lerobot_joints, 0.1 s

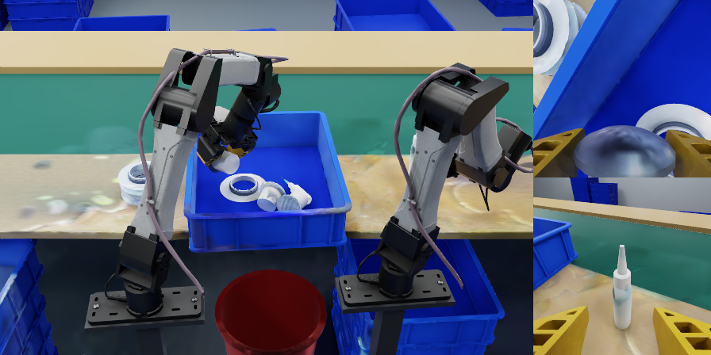R joints -55 98 34 25 -71 -38, 312 -400 118, 92 33 -20, 34 -94 1, 49. L joints -32 125 103 -78 -24 -68, 362 86 86, 10 44 -89, 58 -76 -31, 62. Camera -766 83 857, 80 -8 -59, -9 -100 0
{"right_j1.pos": -54.9, "right_j2.pos": 97.5, "right_j3.pos": 33.8, "right_j4.pos": 24.8, "right_j5.pos": -70.6, "right_j6.pos": -37.8, "right_grip.pos": 53, "left_j1.pos": -32.0, "left_j2.pos": 125.0, "left_j3.pos": 102.7, "left_j4.pos": -77.5, "left_j5.pos": -24.4, "left_j6.pos": -68.3, "left_grip.pos": 66}

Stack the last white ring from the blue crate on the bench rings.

{"right_j1.pos": -54.9, "right_j2.pos": 97.5, "right_j3.pos": 33.8, "right_j4.pos": 24.8, "right_j5.pos": -70.6, "right_j6.pos": -37.8, "right_grip.pos": 53, "left_j1.pos": -37.3, "left_j2.pos": 114.3, "left_j3.pos": 87.6, "left_j4.pos": -77.1, "left_j5.pos": -20.4, "left_j6.pos": -87.8, "left_grip.pos": 61}
